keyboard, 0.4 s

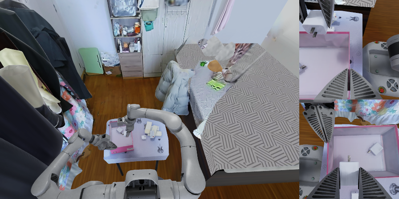R -178 1096 615, -22 97 -1, -14 -2 99, 48. L -272 1169 520, 57 82 9, 17 -1 -99, 2. Camera 1281, 1 73 68, 100 -1 0

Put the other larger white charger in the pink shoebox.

R> a8 f96 s2 e3 x11 L> x2
